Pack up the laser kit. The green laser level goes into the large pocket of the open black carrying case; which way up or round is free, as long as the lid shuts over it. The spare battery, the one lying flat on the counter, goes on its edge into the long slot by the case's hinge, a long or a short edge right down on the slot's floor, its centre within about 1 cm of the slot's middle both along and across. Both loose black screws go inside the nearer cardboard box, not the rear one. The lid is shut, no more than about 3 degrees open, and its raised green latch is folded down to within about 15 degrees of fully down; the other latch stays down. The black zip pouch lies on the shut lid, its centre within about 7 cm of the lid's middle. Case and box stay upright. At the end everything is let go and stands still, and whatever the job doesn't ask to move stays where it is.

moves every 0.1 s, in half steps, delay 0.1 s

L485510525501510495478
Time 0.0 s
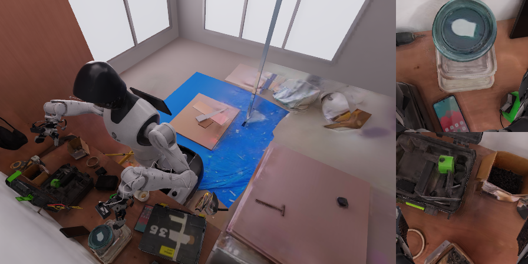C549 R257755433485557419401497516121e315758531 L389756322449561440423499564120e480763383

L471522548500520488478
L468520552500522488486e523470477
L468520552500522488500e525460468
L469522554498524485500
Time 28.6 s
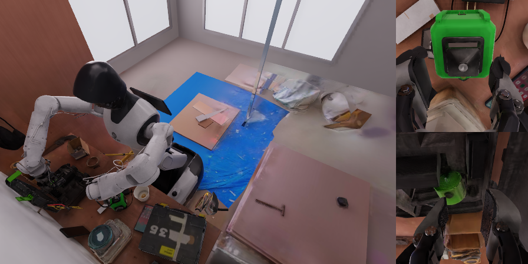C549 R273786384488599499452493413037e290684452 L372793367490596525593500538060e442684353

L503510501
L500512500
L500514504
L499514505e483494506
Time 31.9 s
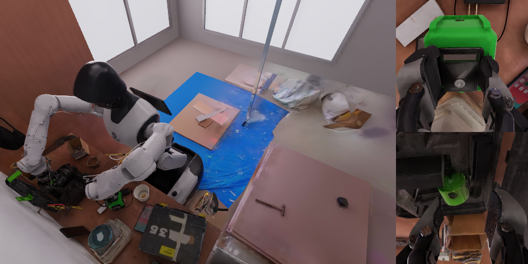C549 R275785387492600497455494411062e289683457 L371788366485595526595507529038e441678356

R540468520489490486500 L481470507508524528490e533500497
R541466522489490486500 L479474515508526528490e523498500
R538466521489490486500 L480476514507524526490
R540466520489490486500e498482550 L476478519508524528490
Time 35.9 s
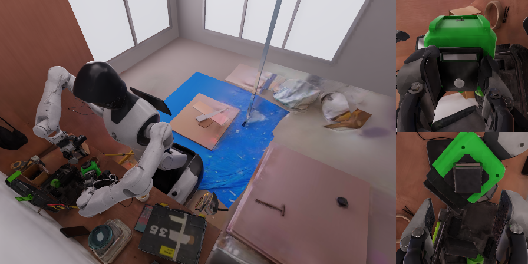C549 R325754406555578470485474405066e293669497 L341767393465535587521593471038e432707351

R516528488e508478455
R508518498
R509516499
R511516496
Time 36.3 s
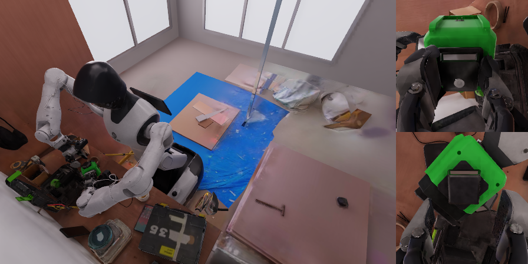C549 R327758404555578471486474404066e293667491 L341767393465535587521593471038e432707351

R511516496e510486473
R508510498e514482477
R504510500
R506510499
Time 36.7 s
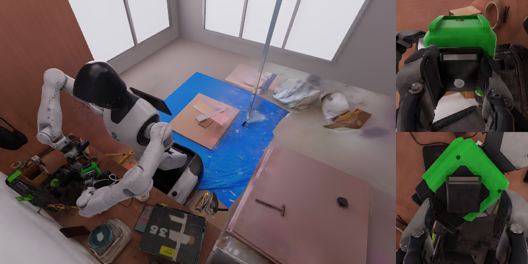C549 R329760404555578471486474404066e295666488 L341767393465535587521593471038e432707351

R508510498
R510508497
R510508497
R506508499
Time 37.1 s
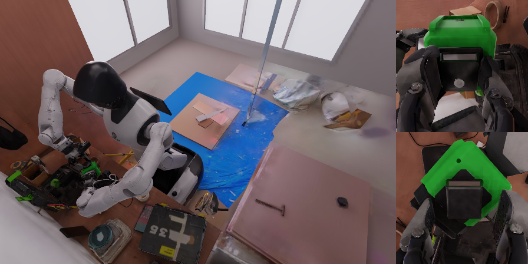C549 R330762403555578471486474404066e295665486 L341767393465535587521593471038e432707351

R503504498e505494490
Re507494491
hold
hold
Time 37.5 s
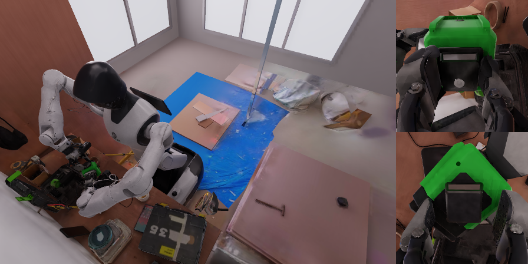C549 R331762403555578471486474404066e295665484 L341767393465535587521593471038e432707351

hold
R500502500502502499460
R500502500502502499460
R499502503500500500460
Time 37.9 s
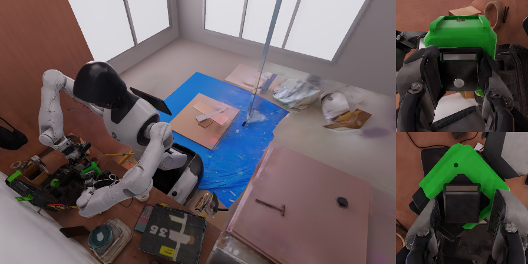C549 R331762403556578471485475404046e295665484 L341767393465535587521593471038e432707351

R500500500500500500464
R500500500500500500464
R500500500500500500464
hold
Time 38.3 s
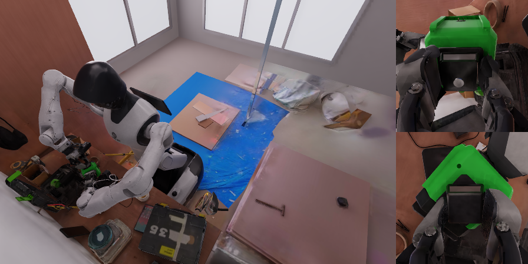C549 R331763403556578471485475404037e295665484 L341767393465535587521593471038e432707351

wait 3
L499500503500500500528
L499500503500500500528
L500500500500500500524
R501496497 L505512492498498497506
R501496497 L507516491
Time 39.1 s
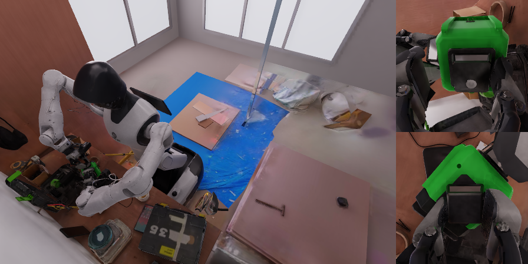C549 R331763403556578472485476404037e295665484 L340765395465533587519594472065e432707351

R501496497 L507516491
R501496497 L507516491
R501496497 L509512480
R501498497 L514508468
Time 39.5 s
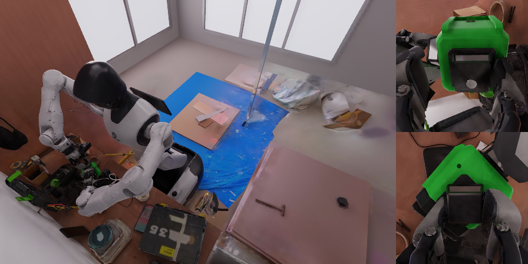C549 R331763403556578472485476404037e295665484 L341765394465533587520594472065e432707351

L518496449
L525490436
R485506490503512501490 L538492435
R470514481508526502490 L551496441
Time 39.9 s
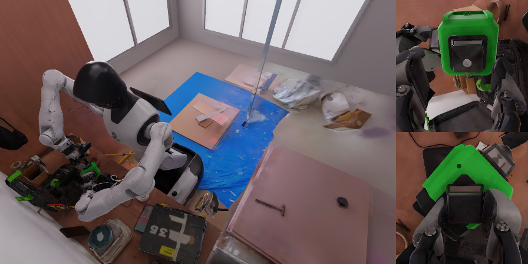C549 R330763403555578471484476404037e295665484 L345762386465533588520594472065e435706350

R471514487508522502490 L539504460
R476514491508518502490 L546508468
R472514489508522502490 L562508467
R469516488508522502490 L566508463
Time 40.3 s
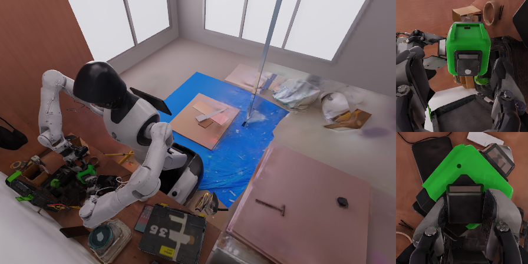C549 R324765399549580466467481408037e297663481 L355761378464534587520594472065e443704349

R466518486511528503490 L538510477
R458520481514534503490 L514512489
R455520480514534503490 L507512496
R454522481514534503490 L506512494
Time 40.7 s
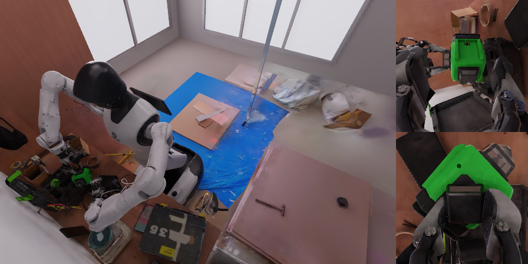C549 R317768395540584462447487416037e300661476 L360760376464534587520594472065e447704349

R454522481514534503490 L506512494
R454520481513534502490e503502475 L506512494
R456520482513534502490e502504476 L506512494
R460520480511534503490 L506512494
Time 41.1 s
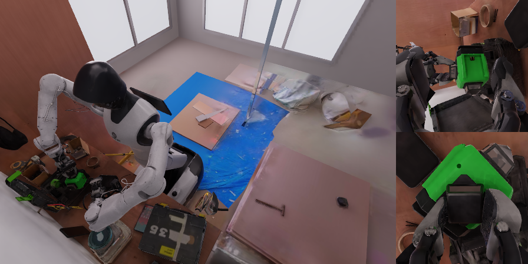C549 R307772390529588461427494432037e302660469 L360760376464534587520594472065e447704349

R462520479512534504490 L506512494
R461520481513532502490 L506512494
R476512491508518502490 L504508495
R479512492508518502490 L502504496
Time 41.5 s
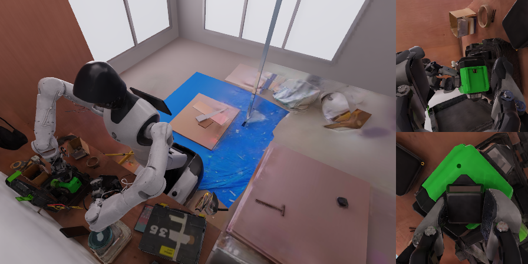C549 R301775386520590462415497447037e304661463 L360761376464534587521594471065e447704349

R478514490510522501490 L501502497
R478514490508520502490e497510483
R487508494504510500490e494508494
R492506495503508498490
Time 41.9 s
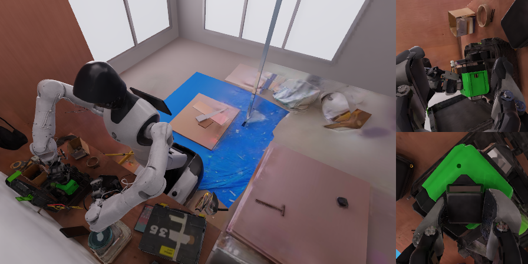C549 R297778384514592465409499460037e305662459 L360761375464535587521593471065e448704349

R490506495504512500490
R490508495504510502490
R491506493504508502490
R491506496504510500490
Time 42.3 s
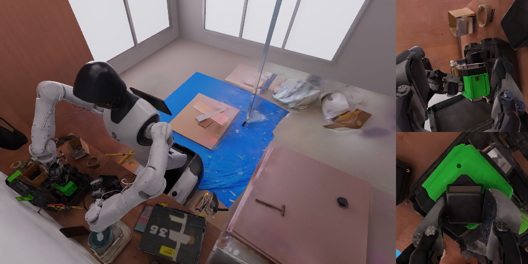C549 R295779383511593466406499467037e305663458 L360762375464535587521593471065e447704349

R491506496504510500490
R491506496503508501490 Le491492501
R496504498 Le491492501
hold
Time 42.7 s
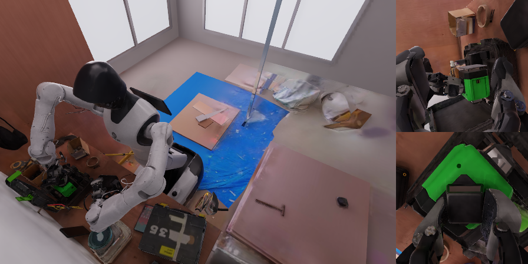C549 R294779382510594466404500472037e305664456 L361762375465535587522593471065e447703349

hold
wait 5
R500524500505502497490
R502548499509502495490
R503552501507502496490
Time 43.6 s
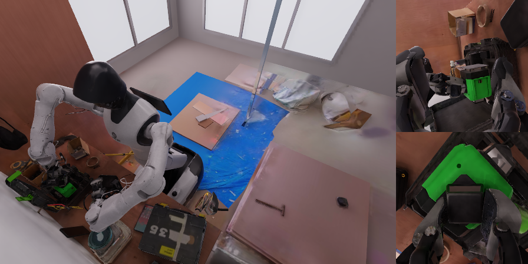C549 R294784382511595469404502473037e304666454 L360762375464535587521593471065e447703349

R503542501
R502538499
R503540501
R501538502e480528491
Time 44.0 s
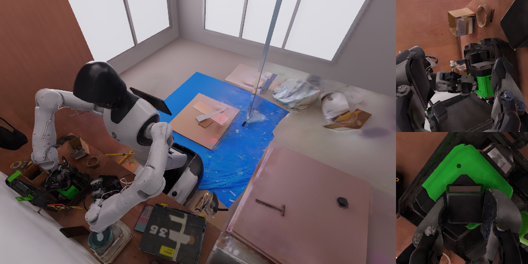C549 R294791382511595470403503474037e302670450 L360762375464535587521593471065e447703349

R501532502e483526494
R500526500
R500522500
R500516500
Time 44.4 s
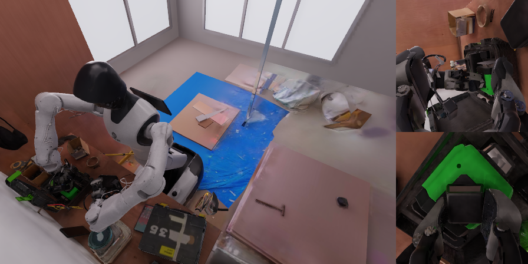C549 R294798382511595470404503474037e300675448 L360762375464535587521593471065e447703349

R500512500
R500512500
R500512500
R500512500
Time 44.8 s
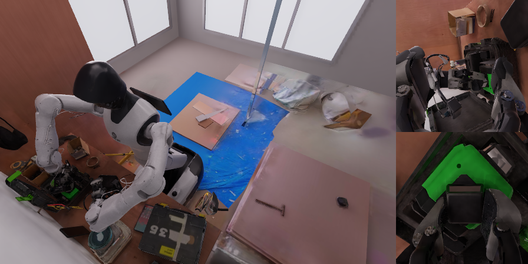C549 R294800382511595470403503474037e299676447 L360762375464535587521593471065e447703349

R500510500
R500506500
hold
hold
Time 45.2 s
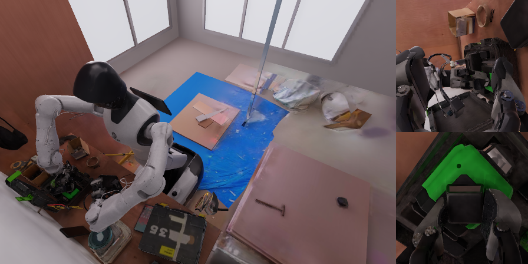C549 R294802382511595470403504474037e299677446 L360762375464535587521593471065e447703349

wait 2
R500500500500498500521
R500500500500500500521
R500502500500500500518
R499502503
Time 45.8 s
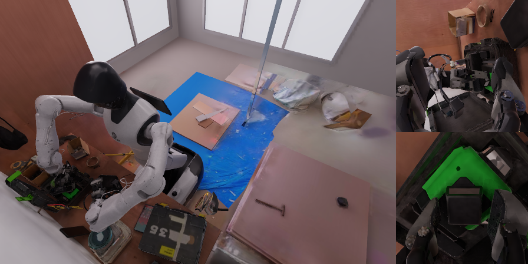C549 R294801382511595470404503474056e299677446 L360762375464535587521593471065e447703349

R500502504
R501504506
R501504506
R501484506
R501464506
R497452499493508500500
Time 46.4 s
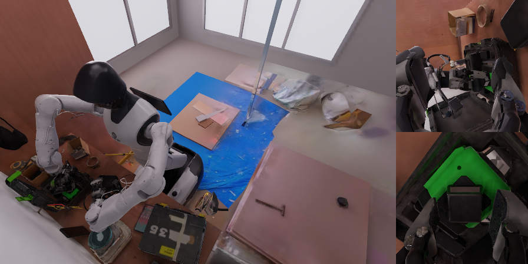C549 R294798382511595470404503473057e299675448 L360762375464535587521593471065e447703349

R496450498485518502500
R493442492480524502500
R492432486478526502500e492468561
R488422477474528504500e491472563
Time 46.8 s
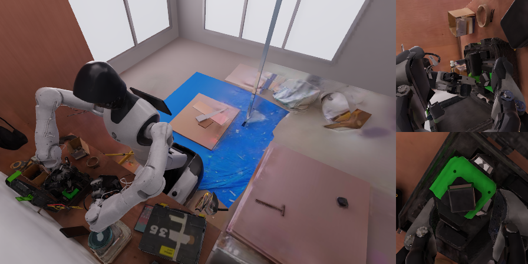C549 R292786379503590456401497488057e300668456 L360762375464535587521593471065e447703349

R494416471473526502500
R496414465473524502500
R493412465474526504500
R496414463474526504500
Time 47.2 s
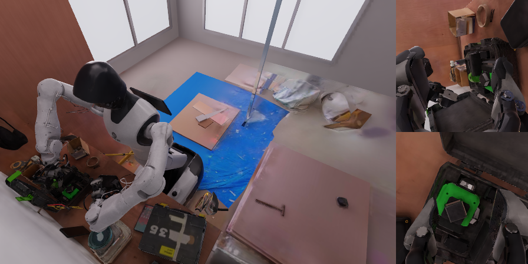C549 R289768371490579440401494509057e300663466 L360762375464535587521593471065e447703349

R498414462473526502500e499490533
R496418463473524502500e493498527
R498420462472524503500
R496426463473524505500
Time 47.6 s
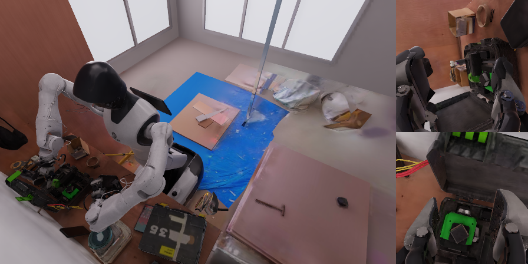C549 R287750362474565428405495530057e301661471 L360762375464535587521593471065e447703349

R495430461474524504500
R487432459474524504500
R483434456474522504500
R490468476485512502500e488514491
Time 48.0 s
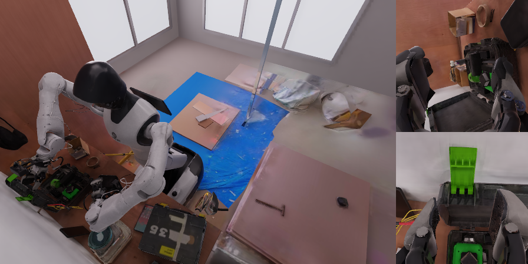C549 R284734354458548423412499547057e301661470 L360762375464535587521593471065e447703349

R500498493e487512498
R502510503
R502506503
R499506503
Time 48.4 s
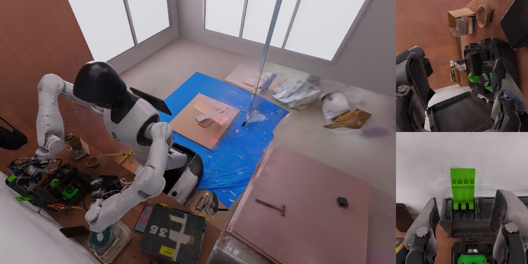C549 R284733353457546422412500548057e300663469 L360762375464535587521593471065e447703349

R499506503
R499506503
R499506503
R499506503
R499506503
R499504503
R499504503
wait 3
R495512484
R489520469
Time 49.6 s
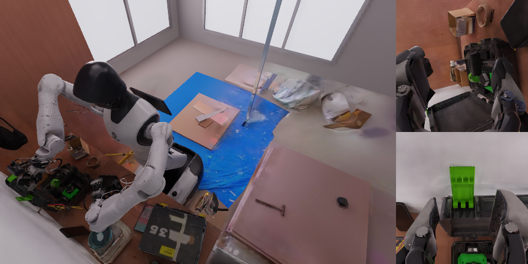C549 R283734352457547423412500548057e299663468 L360762375464535587521593471065e447703349

R495514475
R495510480
R493508476
R494506483
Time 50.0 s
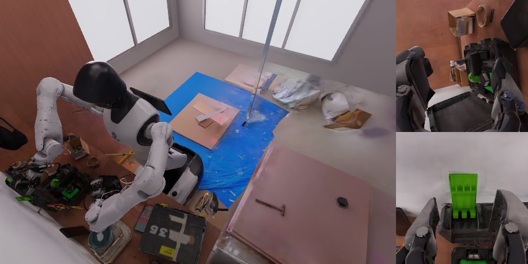C549 R281737347457547423413500548057e299665463 L360762375464535587521593471065e447703349

R496506486
R495506484
R495508484
R498504489
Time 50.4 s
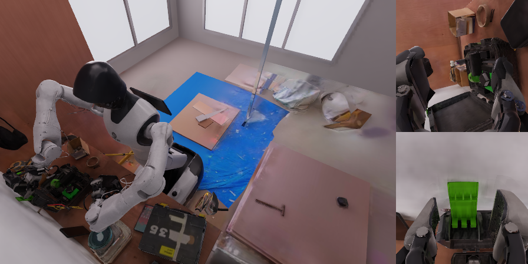C549 R280739345457547423413500548057e299666461 L360762375464535587521593471065e447703349

R500502493
R499502491
R498504489
R497504488
